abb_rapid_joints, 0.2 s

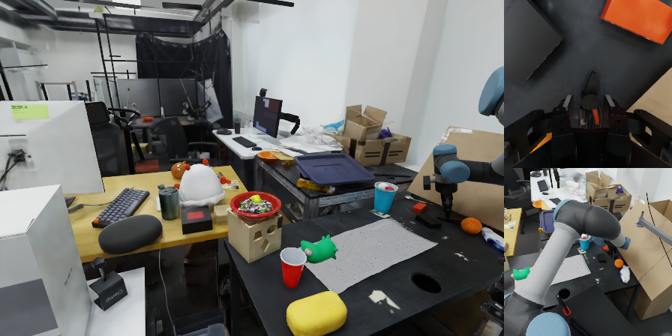R joints -244 -26 72 -141 -106 -81, 403 -661 45, -21 -19 -96, 30 -95 12, 37. Camera 253 596 579, 71 -61 -34, -65 -76 1
MoveAbsJ [-243.5,-25.5,72.1,-140.8,-105.9,-80.8], vmax, fine, tool0;
g_MoveTo 37.1;

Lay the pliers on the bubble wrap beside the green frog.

MoveAbsJ [-244.0,-24.1,71.5,-141.9,-105.9,-81.2], vmax, fine, tool0;
